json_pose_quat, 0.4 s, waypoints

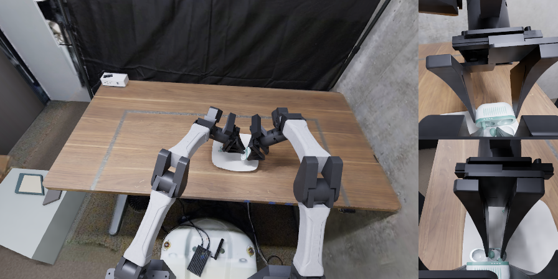R 470 -132 87, 6 73 -68, 99 -10 -2, 58. L 485 -100 83, -17 -95 -27, -98 19 -3, 17. Camera -54 44 826, 62 0 -78, 4 -100 3
{"right": {"position": [0.470, -0.132, 0.087], "rotation": [0.272, -0.684, -0.611, -0.290], "gripper": 0.058}, "left": {"position": [0.485, -0.100, 0.083], "rotation": [0.456, 0.501, -0.621, 0.394], "gripper": 0.017}}

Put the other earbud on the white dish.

{"right": {"position": [0.471, -0.133, 0.084], "rotation": [0.270, -0.685, -0.611, -0.289], "gripper": 0.048}, "left": {"position": [0.486, -0.100, 0.082], "rotation": [0.453, 0.505, -0.622, 0.391], "gripper": 0.009}}
